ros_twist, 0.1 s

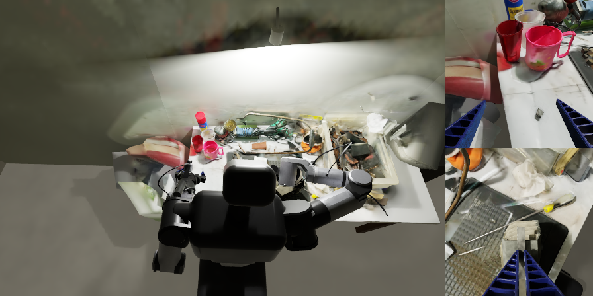R 274 -331 200, 25 -45 -86, -86 -51 2, 10. L 345 230 124, 82 -10 -56, -14 -99 -3, 103. Camera -164 38 1369, 47 2 -88, 3 -100 -1

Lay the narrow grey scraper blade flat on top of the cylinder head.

right_twist: {linear: {x: -0.003, y: 0.008, z: -0.023}, angular: {x: 0.00, y: 0.00, z: 0.00}}
right_gripper: {position: 0.000}
left_twist: {linear: {x: 0.000, y: 0.000, z: 0.000}, angular: {x: 0.00, y: 0.00, z: 0.00}}
left_gripper: {position: 0.103}
